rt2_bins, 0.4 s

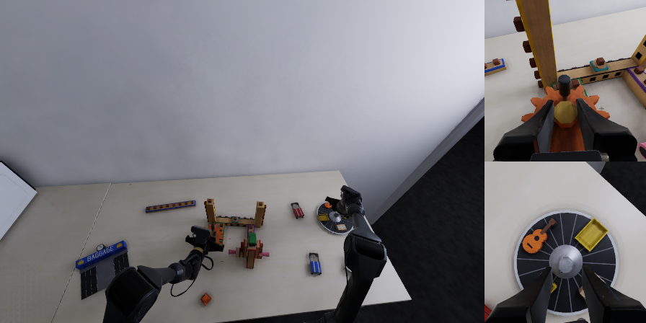R 466 -512 85, 29 -24 -93, -65 -76 -1, 34. L 362 112 89, 81 -25 -52, -29 -96 2, 28. Camera -40 7 971, 69 -4 -72, -3 -100 2

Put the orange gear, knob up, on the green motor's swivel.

0 128 128 128 128 128 128 167 128 128 128 128 128 128 218
